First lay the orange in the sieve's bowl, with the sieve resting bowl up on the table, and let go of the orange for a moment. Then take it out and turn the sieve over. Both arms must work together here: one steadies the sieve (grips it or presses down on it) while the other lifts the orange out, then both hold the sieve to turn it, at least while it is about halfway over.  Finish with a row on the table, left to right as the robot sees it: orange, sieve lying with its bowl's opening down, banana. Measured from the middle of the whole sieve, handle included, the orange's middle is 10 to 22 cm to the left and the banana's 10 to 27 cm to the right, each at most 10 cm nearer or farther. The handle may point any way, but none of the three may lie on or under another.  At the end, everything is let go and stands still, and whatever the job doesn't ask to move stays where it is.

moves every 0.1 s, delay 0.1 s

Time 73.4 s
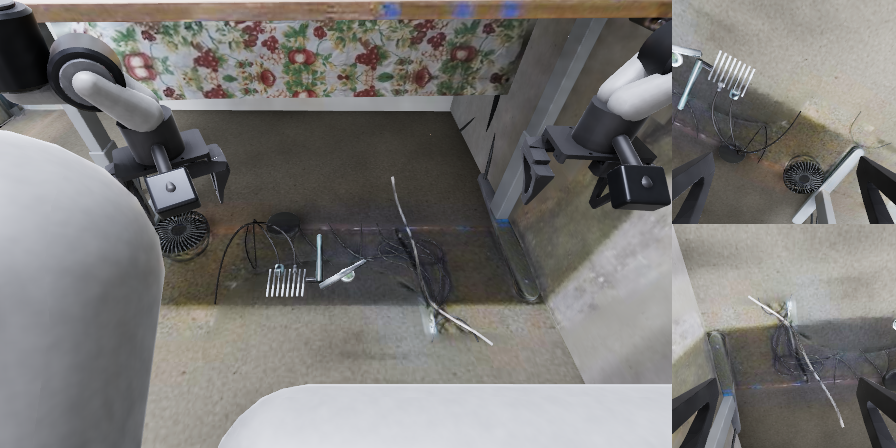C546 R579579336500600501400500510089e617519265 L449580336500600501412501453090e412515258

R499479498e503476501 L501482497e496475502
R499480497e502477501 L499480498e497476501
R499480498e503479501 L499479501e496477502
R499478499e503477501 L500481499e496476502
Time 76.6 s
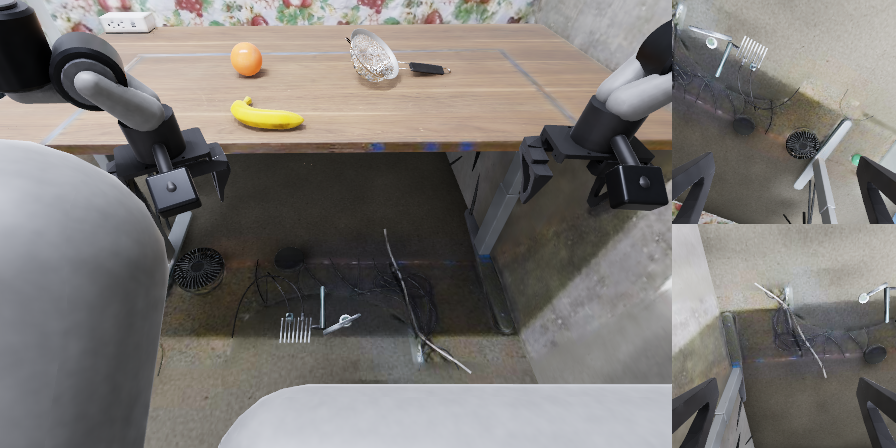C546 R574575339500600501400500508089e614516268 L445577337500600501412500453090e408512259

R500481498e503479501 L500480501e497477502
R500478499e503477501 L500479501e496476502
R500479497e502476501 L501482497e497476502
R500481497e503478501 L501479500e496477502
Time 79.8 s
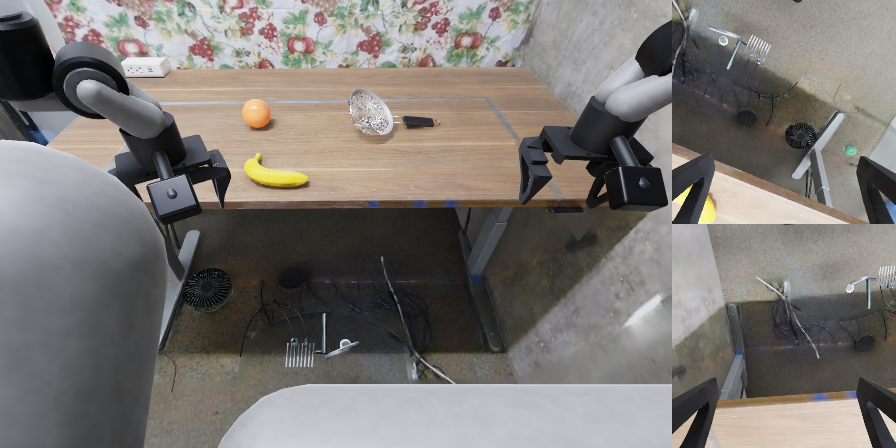C546 R576584336500600501400499507089e617525266 L447587332500600500412500452090e411521254

B519503501
B519503501
B519503501
B519503501
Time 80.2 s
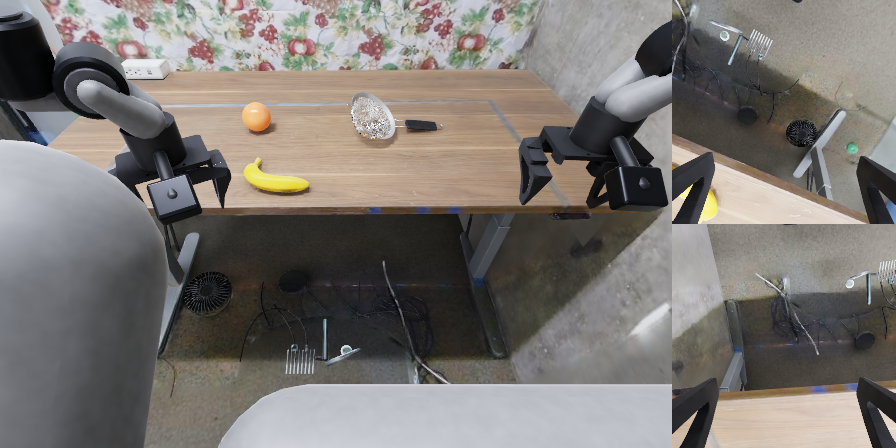C545 R577580337500600501400500508089e618520266 L448583334500600500412500452090e411516256

B519503501
B519503501
B519503501
B519503501
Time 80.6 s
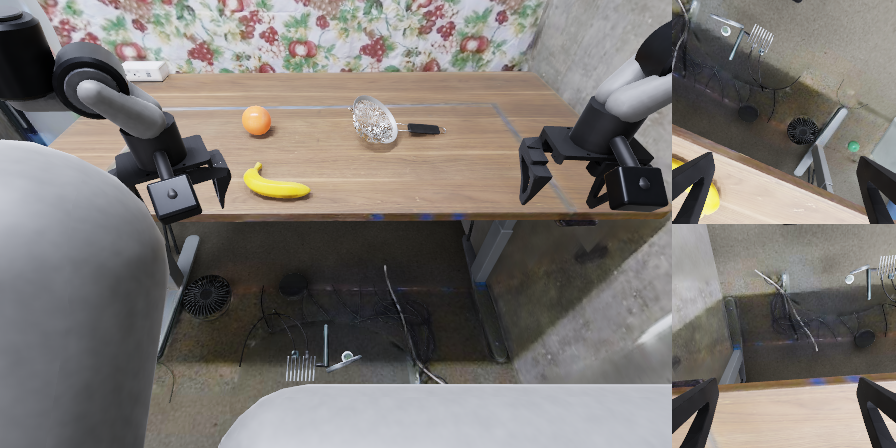C546 R576581336500600501400500508089e616522266 L447584333500600500412500453090e410517256

B519503501
B519503501
B519503501
B519503501
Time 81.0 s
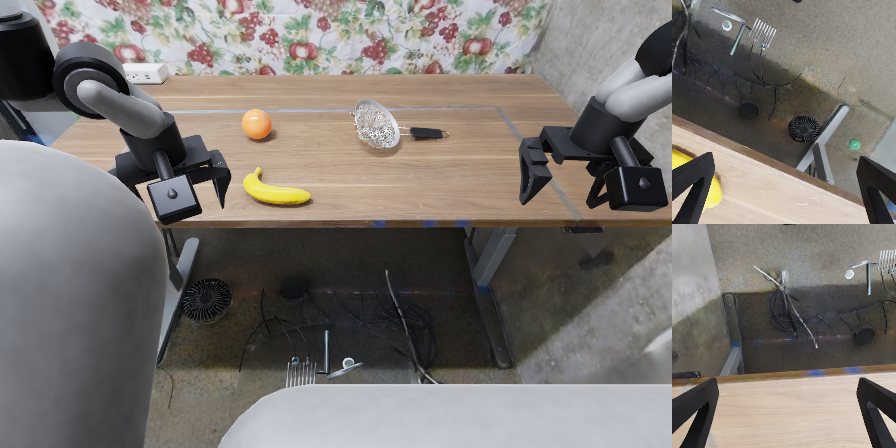C546 R578580338500600501400500508089e617521267 L448583336500600500412500453090e411516258

B520503500
B520503501
B520503501
B519503501
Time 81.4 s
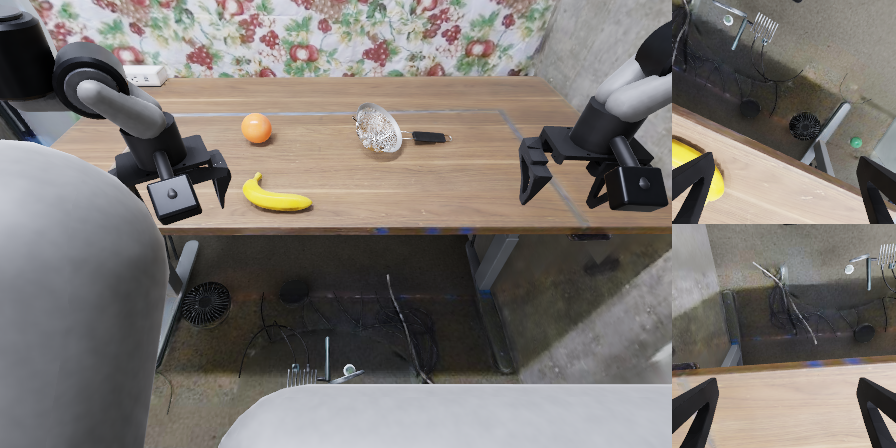C546 R577580337500600501400500509089e617521266 L448583336500600500411500454090e410517259

B519503501
B519503501
B519503501
B519503501
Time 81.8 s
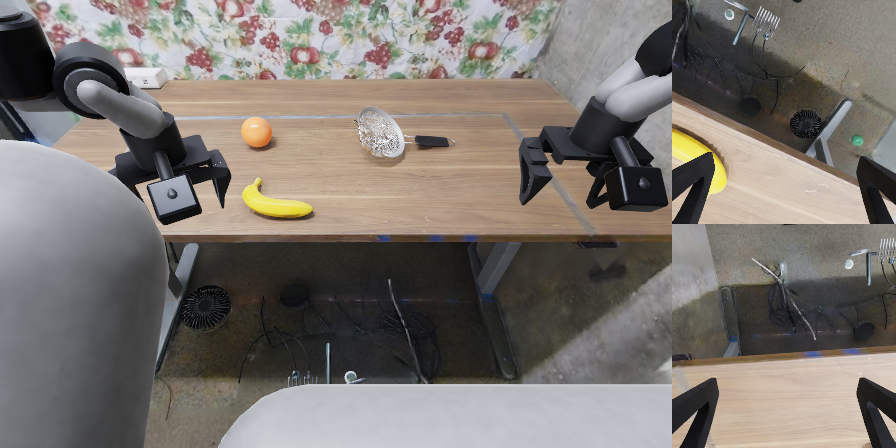C545 R572582339500600501400500509089e612523268 L443585338500600500411500453090e405518261

B519503501
B519503501
B519503500
B519503500
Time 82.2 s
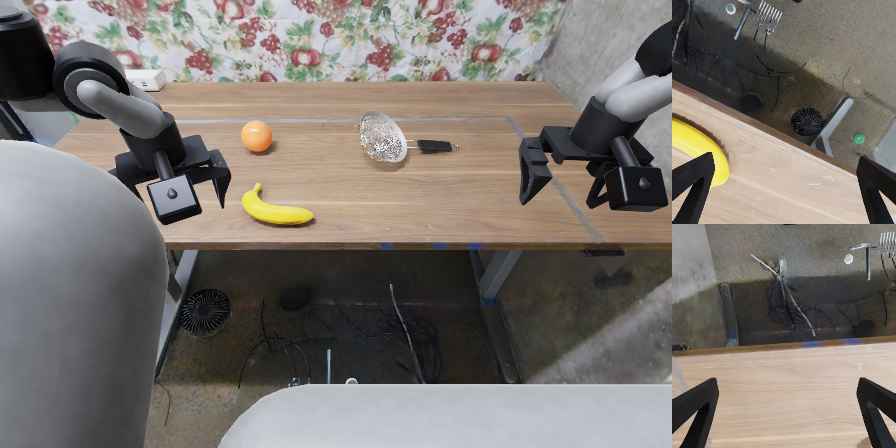C546 R576579338500600501400500508089e616520267 L447582335500600500412500453090e410516257

B519503501
B519503501
B519503501
B519503501
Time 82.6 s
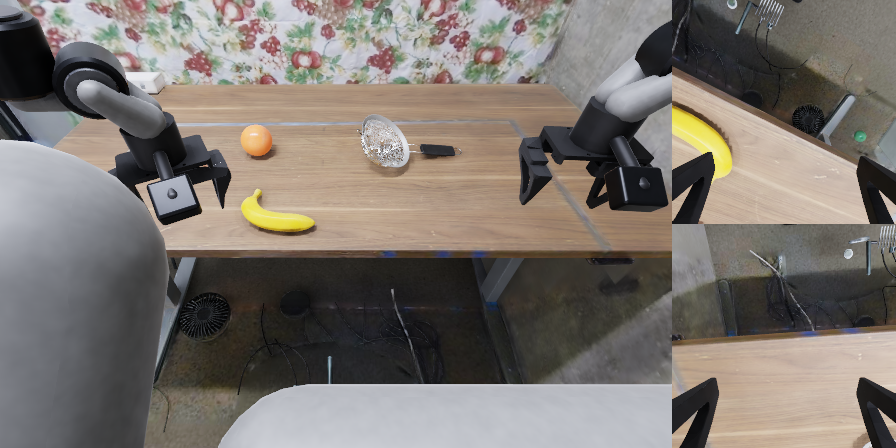C546 R576580341500600501400500508089e617521271 L447583338500600500412500452090e410517261

B519503501
B519503501
B519503501
B519503501
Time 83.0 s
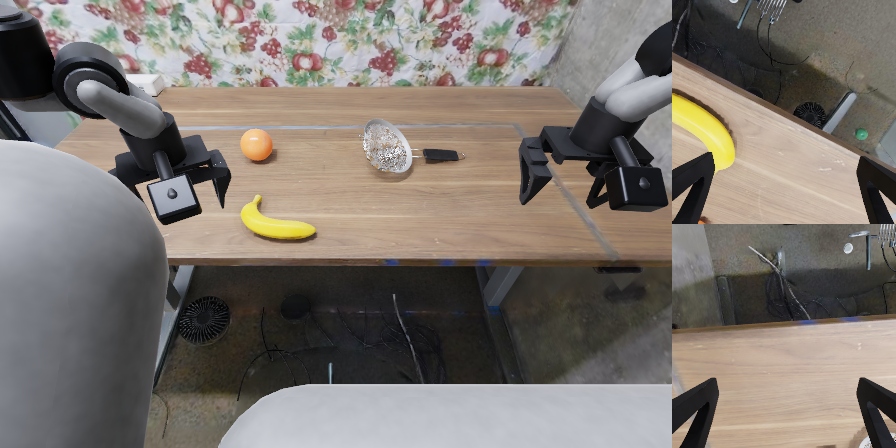C546 R575579334500600501400500508089e615520263 L446583332500600500412500453090e408516254

B519503501
B520503501
B520503501
B520503500
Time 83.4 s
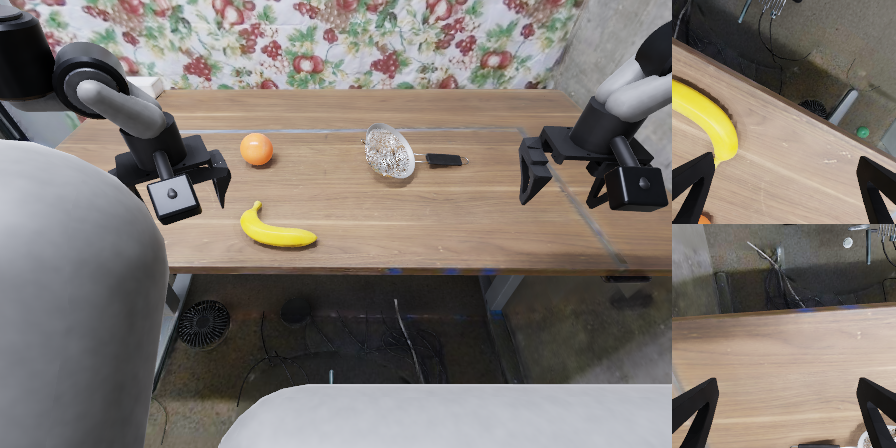C547 R577582336500600501400500509089e616523265 L447585335500600500411500454090e409519258

B519503501
B519503501
B519503501
B519503501
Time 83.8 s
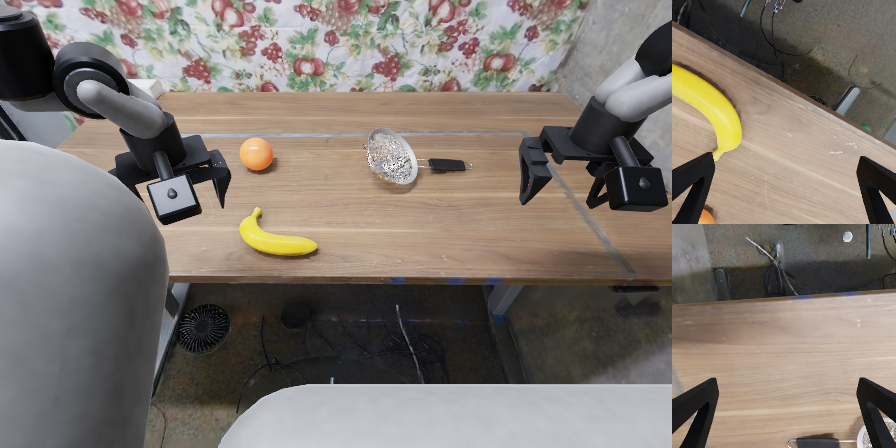C545 R575578341500600501400500506089e617519272 L446582336500600500413500451090e411515258

B519503501
B519503501
B519503501
B519503501
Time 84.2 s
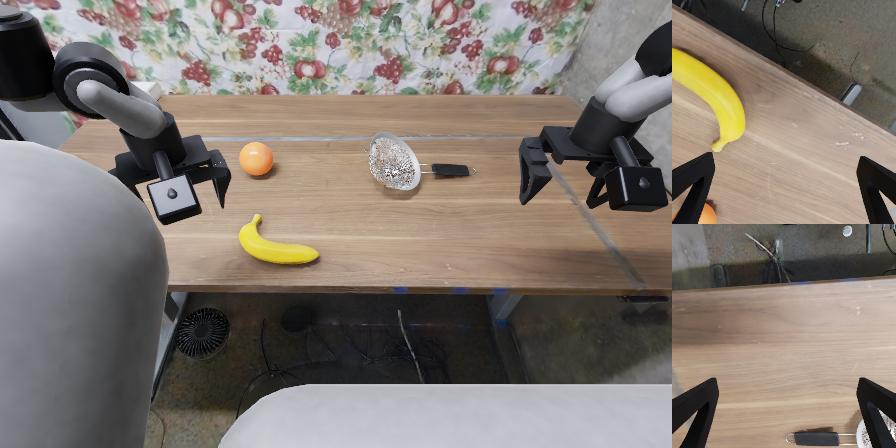C546 R576579336500600501400500508089e616520265 L447582333500600500412500453090e410516256

B519503501
B519503501
B519503501
B519503501
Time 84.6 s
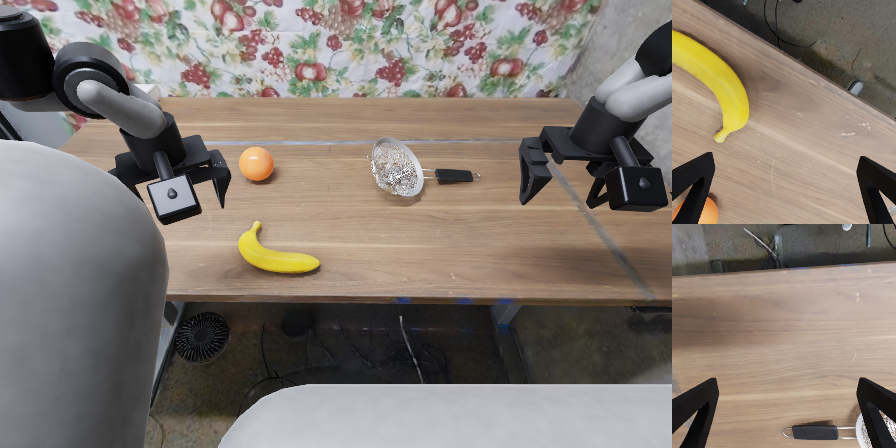C546 R577580339500600501400500508089e617521269 L447584337500600500412500453090e410517260

B519504500
B519504500
B519503501
B519503501
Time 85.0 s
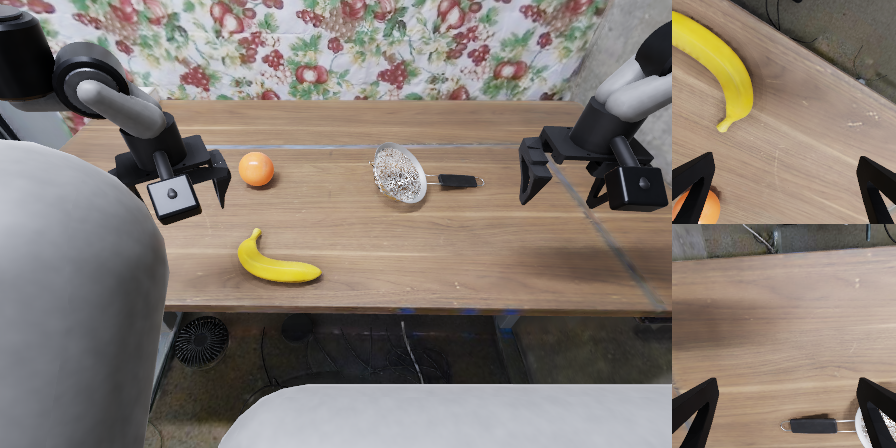C546 R577579337500600501400500508089e617519267 L448582335500600500412500453090e410515258

B519503501
B519503501
B520503501
B520503501
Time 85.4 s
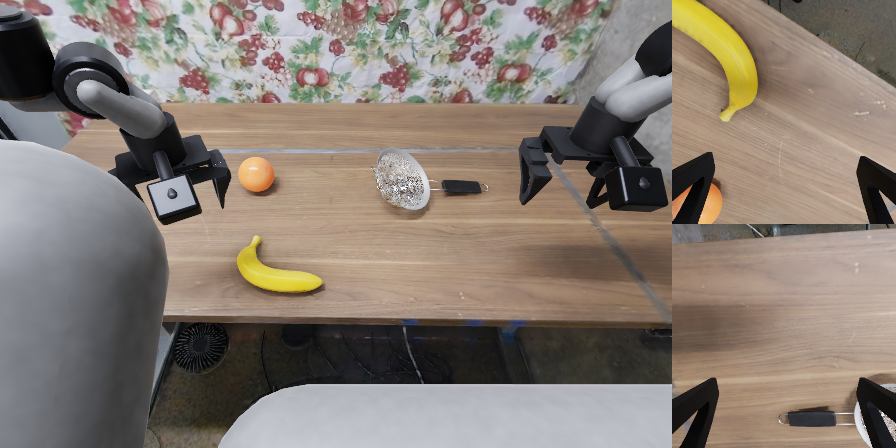C546 R577581337500600501400500508089e617522266 L448584334500600500412500453090e411518257

B520503501
B519503501
B519503501
B519503501
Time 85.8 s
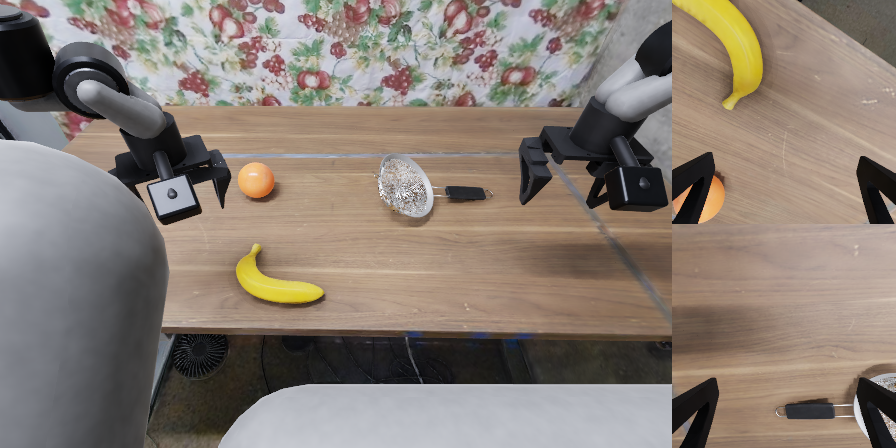C546 R574580338500600501400500507089e615521267 L445584334500600500412500452090e409517256

B519503500
B519503500
B519503501
B519503501
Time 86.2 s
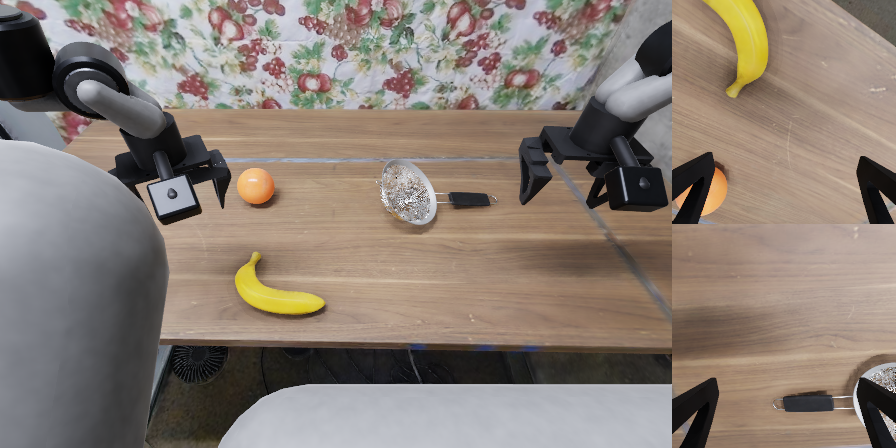C546 R577579334500600501400500508089e617519263 L448582332500600500412500453090e411515254

B519503501
B519503501
B519503501
B519503501
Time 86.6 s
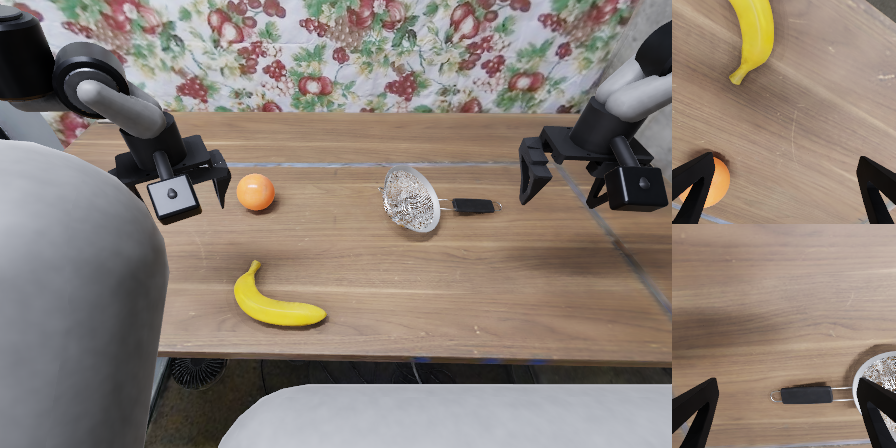C546 R577581338500600501400500507089e617522268 L447584335500600500412500452090e411518257

B519503501
B519503501
B520503501
B520503501
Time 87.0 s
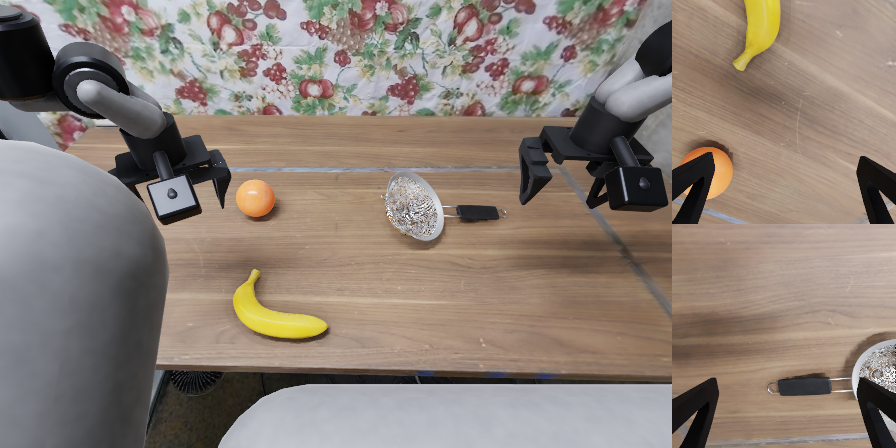C546 R576579338500600501400500509089e615520267 L446582336500600500412500453090e409516259

B520503501
B519503501
B519503501
B514503500
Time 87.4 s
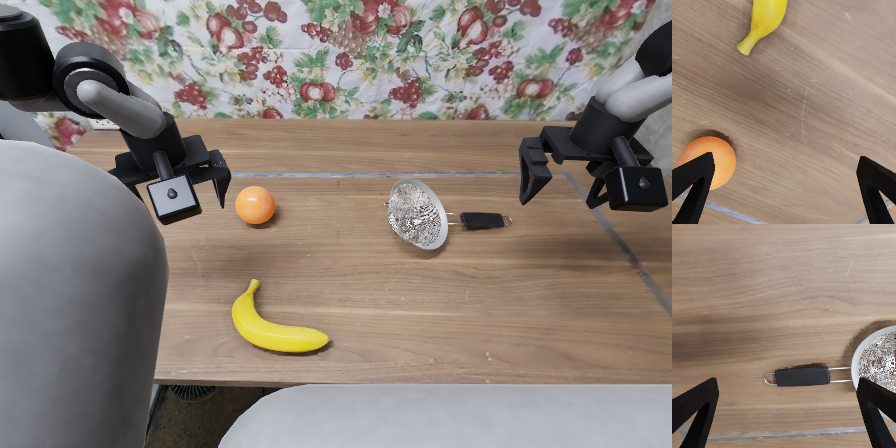C546 R577579338500600501400500508089e616520267 L447582335500600500412500453090e410516258

B509502500
hold
hold
hold
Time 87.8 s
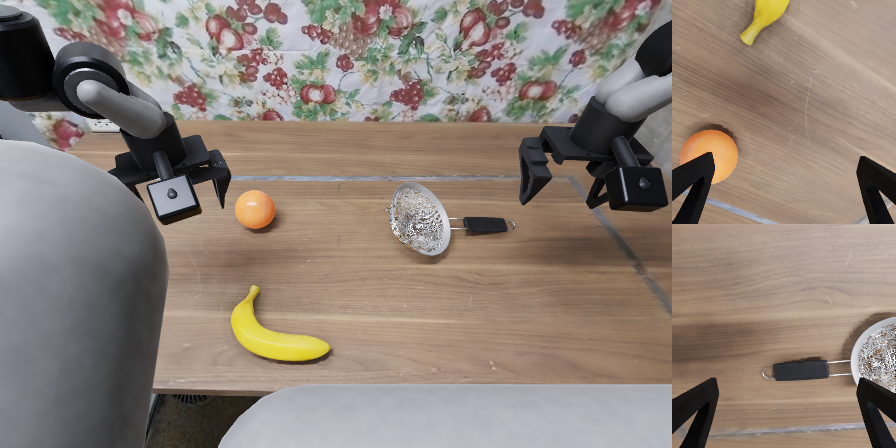C546 R579579338500600501400500507089e619520268 L449583335500600500412500452090e413516258

hold
R500501502499503502500 L501499503500498500500
R500503504498506504500 L502500506500495500500
R501507508496512507500 L504502511501490500500
R501510510495516510500 L505503513501487500500
R499513513494520514491 L507505516501483499500
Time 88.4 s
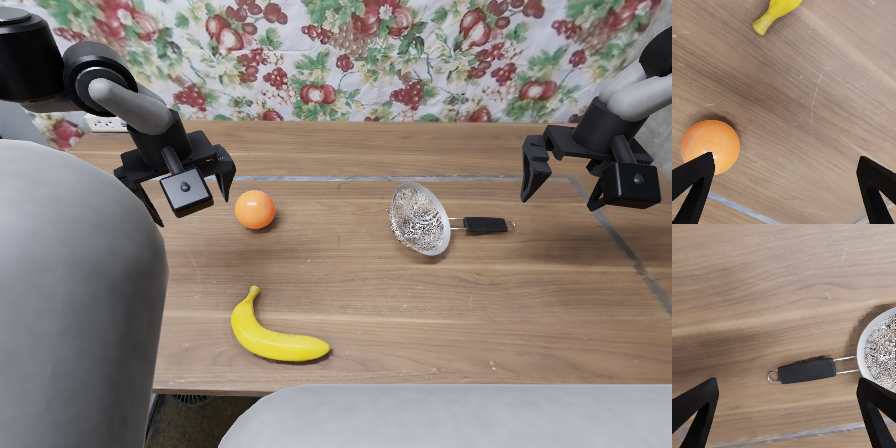C546 R580581340494600497402495519089e619521268 L450583339501600502417502444090e413518259

R498515514493522515491 L509507519501481499500
R500516515493523516491e498506506 L510508520501479499500
R499516515493523516500e498507506 L511508520500479499500
R500513517493523515493 L512509520500480499500
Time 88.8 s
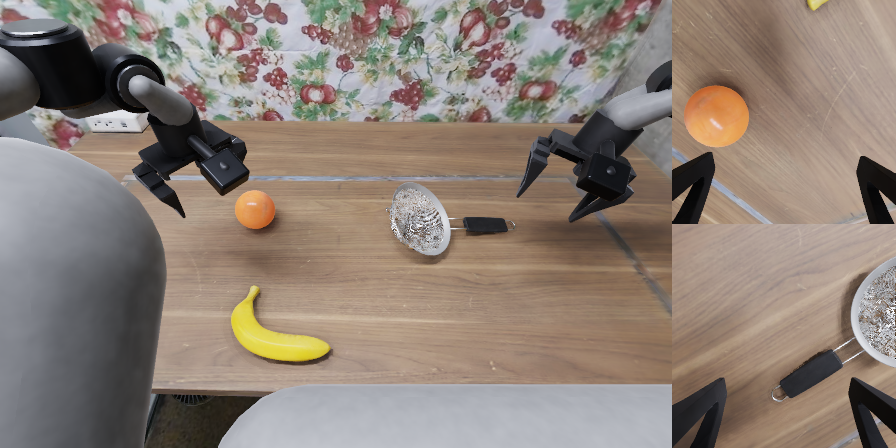C546 R581590345469595491419479555076e619525270 L454585349501600505440505420090e413525265

R498511519494523516495 L512509521501479499500
R499513518494523516492 L512509520501479498500e508513519
R501517516492523515495 L512508520501479498500e510510521
R499516515492523515492 L510502524502480499500
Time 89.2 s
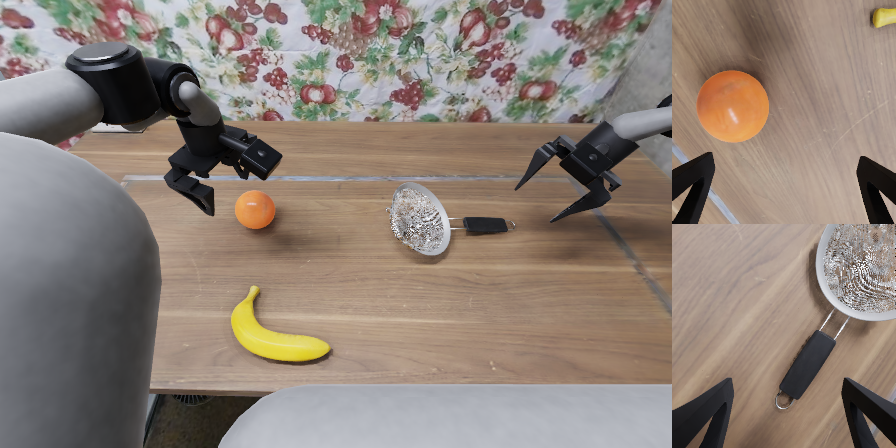C546 R582593352450587497443470577068e619529271 L457591355501600505463505407090e414532271

R499515516493523515495 L510498525503482499500
R500514514494521513494 L510504516501484499500
R500513513495518512500 L509505512500486499500e511501516
R499509510496514509500 L507503510500490499500e510494513
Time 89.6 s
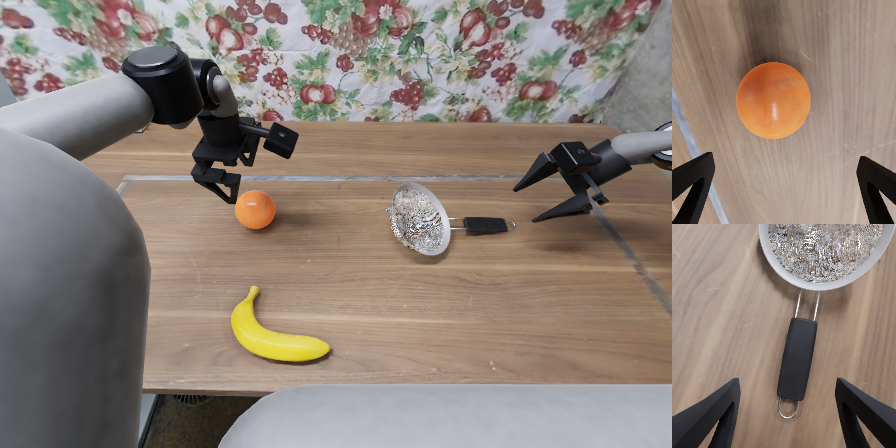C546 R582599359433574508479471593059e619533272 L461593364500600508490508401090e419537279

R500507508497511507500 L505497512502492499500
R499504506498507505500 L504496509502494499500
R500503505499505503500 L503501504500495499500
R498502503500503502500 Le503494503
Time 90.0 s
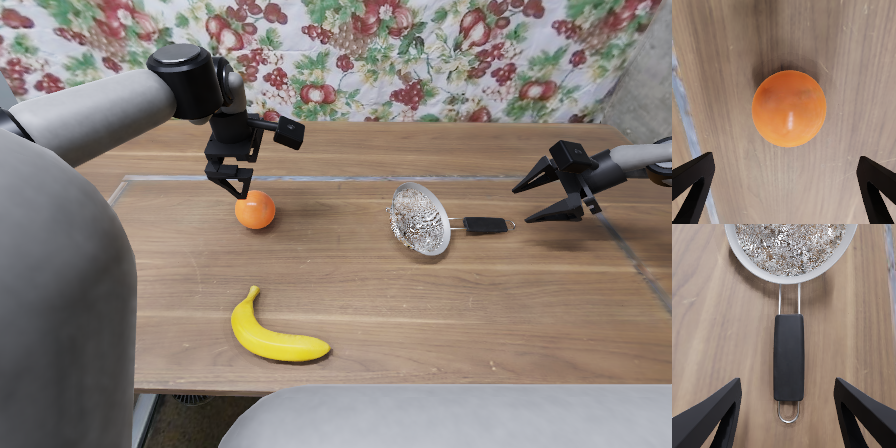C546 R583601361430570512490474596059e619535272 L462592368500599510498510401090e421536283

R498500502 Le502492501
R498500501 L500497500
L500496501
L500499499
